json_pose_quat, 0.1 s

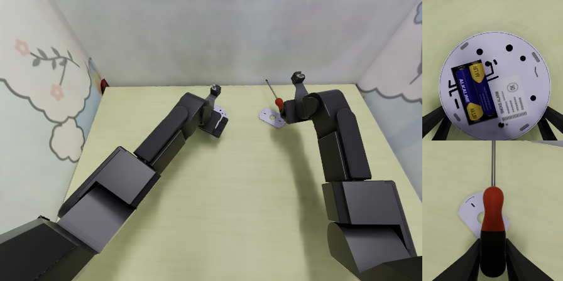R 607 -224 63, 49 13 -86, 23 -97 -2, 29. L 594 38 22, 32 -19 -93, -50 -87 1, 95. Base. Camera 218 27 556, 50 0 -86, 0 -100 0
{"right": {"position": [0.607, -0.224, 0.063], "rotation": [0.041, -0.959, -0.109, -0.259], "gripper": 0.029}, "left": {"position": [0.594, 0.038, 0.022], "rotation": [0.052, 0.948, -0.253, 0.185], "gripper": 0.095}, "base": [0.000, 0.000, 0.000]}

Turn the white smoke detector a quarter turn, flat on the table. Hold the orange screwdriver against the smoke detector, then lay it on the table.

{"right": {"position": [0.604, -0.220, 0.066], "rotation": [0.053, -0.951, -0.156, -0.261], "gripper": 0.000}, "left": {"position": [0.600, 0.045, 0.022], "rotation": [0.061, 0.927, -0.324, 0.179], "gripper": 0.082}}
